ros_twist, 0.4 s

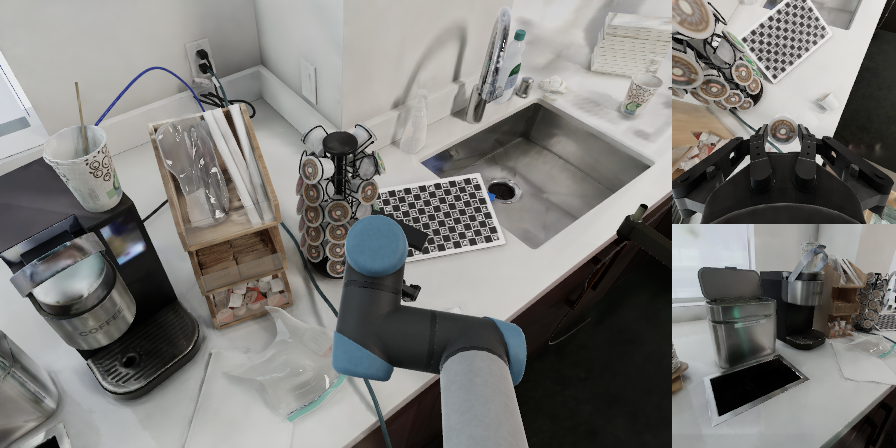R 483 -355 183, 26 -34 -90, -91 -41 -10, 45. Camera 152 2 886, 53 -41 -75, -61 -79 0

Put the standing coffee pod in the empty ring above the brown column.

twist: {linear: {x: 0.059, y: 0.041, z: 0.112}, angular: {x: -0.63, y: -0.34, z: 0.42}}
gripper: {position: 0.025}
